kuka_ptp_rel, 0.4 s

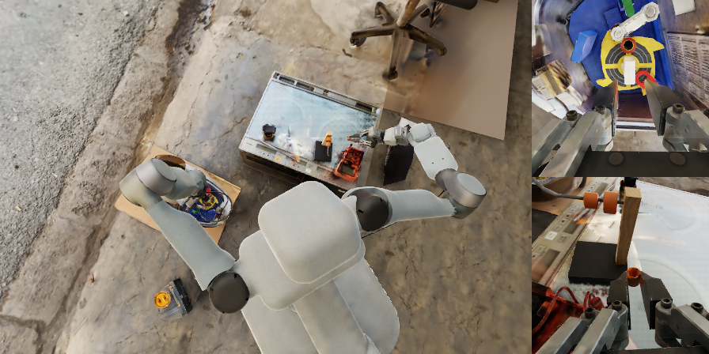R joints -118 26 60 74 43 33 -63, 290 -504 297, 56 63 -53, 80 -58 16, 12. L joints 139 79 -39 -94 83 -14 -7, 404 211 168, 0 0 -100, 96 29 0, 25. Camera 23 89 1531, 23 -13 -96, -49 -87 0

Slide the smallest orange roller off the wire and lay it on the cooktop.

R: PTP_REL {A1 12.70, A2 0.79, A3 -11.09, A4 -7.86, A5 1.39, A6 -4.33, A7 -0.15}
R: GRIP(7.9)
L: GRIP(26.2)
